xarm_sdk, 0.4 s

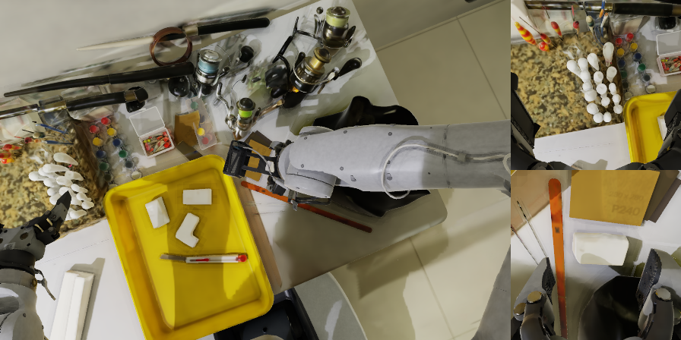R 360 -188 60, 13 17 -98, 79 -61 0, 82. L 460 242 231, 81 -14 -58, -17 -99 0, 121. Camera 298 -105 907, 9 -5 -99, -39 -92 1
right.set_servo_cartesian([360.3, -188.5, 60.5, 179.9, -12.2, 52.4])
right.set_gripper_position(579)
left.set_servo_cartesian([459.9, 241.5, 230.5, -179.6, -54.7, -10.0])
left.set_gripper_position(850)

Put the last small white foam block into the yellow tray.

right.set_servo_cartesian([359.8, -188.7, 21.5, 179.8, -12.4, 52.3])
right.set_gripper_position(582)
